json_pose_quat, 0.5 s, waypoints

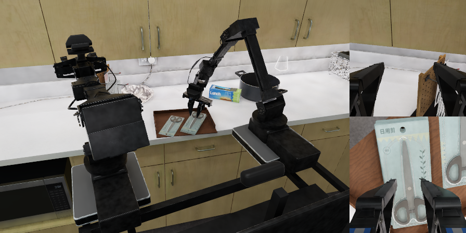R 405 -193 71, -1 20 -98, 75 65 12, 31. L 294 312 466, 100 7 5, 7 -100 0, 65. Camera -591 313 747, 79 -32 -53, -37 -93 0
{"right": {"position": [0.405, -0.193, 0.071], "rotation": [0.047, -0.410, -0.907, -0.089], "gripper": 0.031}, "left": {"position": [0.294, 0.312, 0.466], "rotation": [0.026, -0.690, -0.021, -0.723], "gripper": 0.065}}

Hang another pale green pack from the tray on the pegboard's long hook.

{"right": {"position": [0.403, -0.197, 0.053], "rotation": [0.025, -0.381, -0.924, -0.038], "gripper": 0.033}, "left": {"position": [0.294, 0.311, 0.466]}}
